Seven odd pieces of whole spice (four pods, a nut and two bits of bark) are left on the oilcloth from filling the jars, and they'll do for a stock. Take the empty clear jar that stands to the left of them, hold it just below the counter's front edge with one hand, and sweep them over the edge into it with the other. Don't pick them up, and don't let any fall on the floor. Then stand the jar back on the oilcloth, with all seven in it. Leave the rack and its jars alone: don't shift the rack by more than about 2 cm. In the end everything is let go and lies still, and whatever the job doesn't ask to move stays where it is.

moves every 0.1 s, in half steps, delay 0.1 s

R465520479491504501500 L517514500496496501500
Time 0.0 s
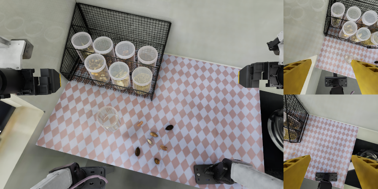C568 R590602308499589546600500503094 L427600301499587549600499503094

R428538458484508503500 L534530499490492503500
R404548441478514503500 L557550495485486507500
R406542435480524502500 L568558488485478512500
R411544439483530500500 L567558479491470518500
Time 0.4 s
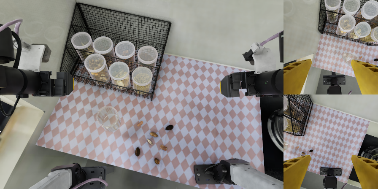C568 R576609301496594535600501508094 L436607301499591541600501500094

R415546440483534500500 L558552474501464522500
R415548440481536500500 L549544469512462526500
R414546442480536502500 L544538467520462526500
R410550447480536502500 L537532466532464524500
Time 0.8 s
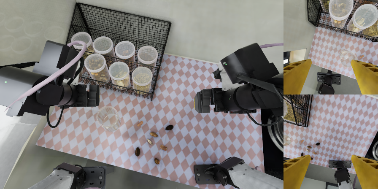C568 R559617289499597522600501502094 L451618296487592536599512505094

R409554447478534501500 L532526469541468521500
R405556443478534501500 L527524467552472516500
R402556442478532503500 L524522468559476512500
R401558444480532503500 L521520469567480502500
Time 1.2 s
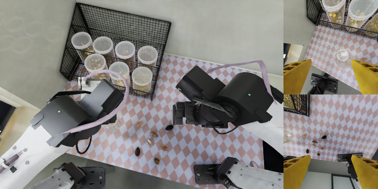C568 R543626280503599510600498493094 L461627288474584548597523512094

R405560443479528505500 L522518474572486494500
R420566444483524505500 L519522475574492484500
R435570445486520504500 L519526477574498477500
R450574449491516501500 L512536483564500474500
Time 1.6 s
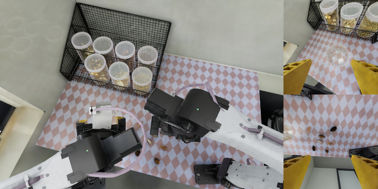C568 R528637271502600501599498485094 L467635280477566572597517516094

R457578453494514500500 L508540490556500473500
R475552468496512499500 L498518499539496480500
R491526482497510497500 L494496504526494488500
R497506497500508500500 L497482508518494491500
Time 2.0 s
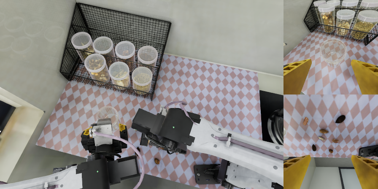C568 R522648264502600498598497481094 L469644277485551585599505515094

R496502499 L500486506513496494500
R496502499 L500488506510498497500
R496502499 L498490506509500499500
R496502499 L499492504508500501500
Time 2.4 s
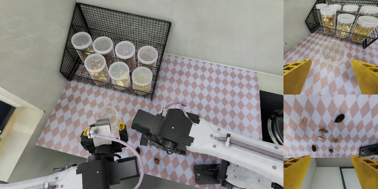C568 R522648264503600498598497479094 L469643278485548586599501517094

R496502499 L499492504506500500500
L499492504506500500500
L499492504506500500500
L499492504506500500500
